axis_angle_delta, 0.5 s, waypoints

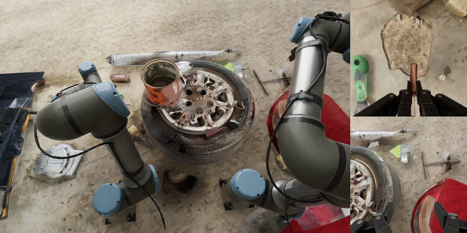R 439 -560 421, 34 14 -93, 2 -99 -14, 76. L 544 361 58, -6 -2 -100, -97 24 5, 11. Camera -160 11 1053, 51 -3 -86, -10 -99 -2

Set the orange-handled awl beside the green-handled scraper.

right position: 0.0 0.0 0.0; rotation: 0.56 0.31 0.77 0.1; gripper: 7.6
left position: -0.2 0.0 -4.1; rotation: 0.03 0.73 -0.68 0.1; gripper: 0.0
